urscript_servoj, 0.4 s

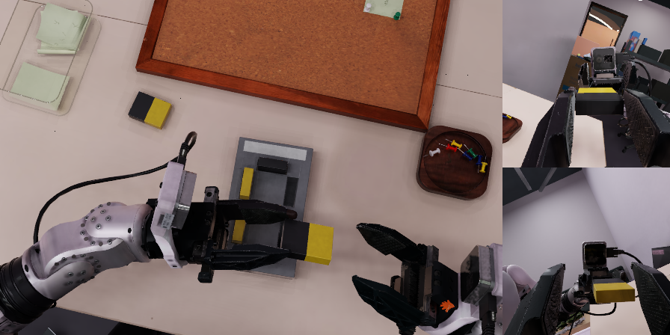R joints -9 -45 -9 -8 83 27 70, 230 -124 245, 20 84 50, 91 2 -40, 51. L joints -28 35 -28 -24 -70 16 -28, 236 -45 226, 19 -94 27, -93 -8 37, 35. Camera 143 -37 844, 23 5 -97, 23 -97 0
servoj([-0.1647, -0.7794, -0.1497, -0.1385, 1.4446, 0.4743, 1.2243]) # right
rq_move(97) # right
servoj([-0.4812, 0.6117, -0.4883, -0.4184, -1.2138, 0.2800, -0.4914]) # left
rq_move(145) # left

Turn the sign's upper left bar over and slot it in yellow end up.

servoj([-0.1695, -0.7636, -0.1379, -0.1609, 1.4399, 0.4670, 1.2052]) # right
rq_move(92) # right
servoj([-0.3971, 0.5125, -0.4916, -0.4195, -1.1906, 0.1607, -0.5290]) # left
rq_move(179) # left
